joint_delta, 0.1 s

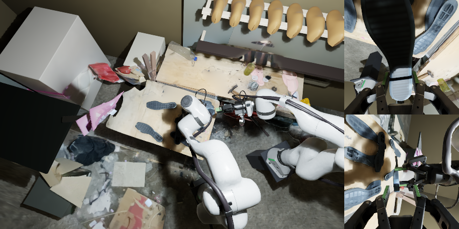R joints 37 -2 -16 -140 104 133 138, 494 27 268, 30 88 -38, 15 35 93, 54. L joints -8 9 -4 -117 -29 118 -65, 527 99 222, -15 -41 -90, 94 -34 -1, 51. Camera 380 416 1349, 20 -10 -98, -43 -90 0

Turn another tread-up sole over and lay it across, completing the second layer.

R520567519550555535464499 L500501500501500500500460
